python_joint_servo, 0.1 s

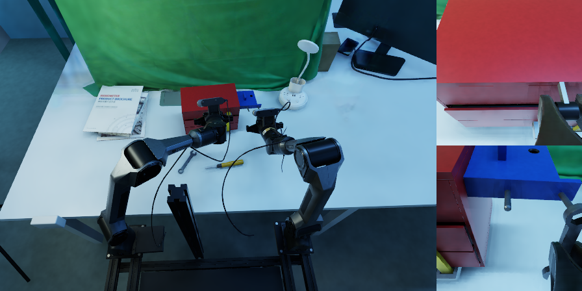R joints 14 102 -40 12 -31 -8, 443 -213 104, 88 10 -46, 11 -99 1, 10. L joints -56 120 -92 66 53 -94, 431 -13 153, 81 9 -58, 11 -99 0, 23. Camera -199 -25 914, 54 -1 -84, -2 -100 0
right.servo_j([0.253, 1.779, -0.699, 0.215, -0.544, -0.136])
right.gripper.move(0.010)
left.servo_j([-0.983, 2.090, -1.606, 1.144, 0.928, -1.643])
left.gripper.move(0.023)

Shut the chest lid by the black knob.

right.servo_j([0.254, 1.789, -0.710, 0.218, -0.540, -0.136])
right.gripper.move(0.000)
left.servo_j([-0.985, 2.100, -1.608, 1.146, 0.927, -1.649])
left.gripper.move(0.040)
